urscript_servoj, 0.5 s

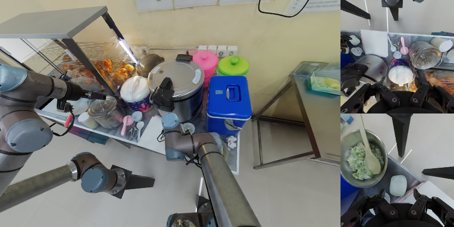R joints 111 -93 127 -125 -95 -15, 339 -61 111, 5 -8 -100, -60 80 -9, 87. L joints 73 -127 112 -103 -81 -16, 372 378 432, 50 2 -87, -3 100 0, 88. Camera 122 -164 847, 47 27 -84, 29 -95 -14
servoj([1.9378, -1.6150, 2.2253, -2.1869, -1.6583, -0.2613]) # right
rq_move(2) # right
servoj([1.2722, -2.2146, 1.9589, -1.8014, -1.4094, -0.2760]) # left
rq_move(0) # left

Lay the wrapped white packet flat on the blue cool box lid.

servoj([1.9331, -1.5774, 2.2574, -2.2583, -1.6580, -0.2658]) # right
rq_move(0) # right
